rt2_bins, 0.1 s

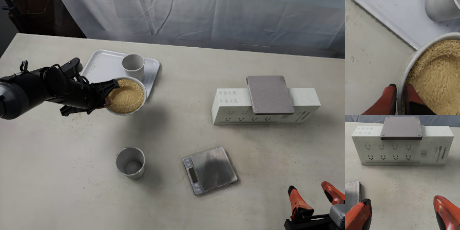R 193 -260 164, 88 16 -44, 18 -98 0, 68. L 391 238 105, 43 -19 -88, 40 -84 37, 5. Camera 61 7 642, 50 6 -86, 12 -99 0

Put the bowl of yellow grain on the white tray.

0 129 130 126 127 132 131 126 132 135 128 128 127 129 255
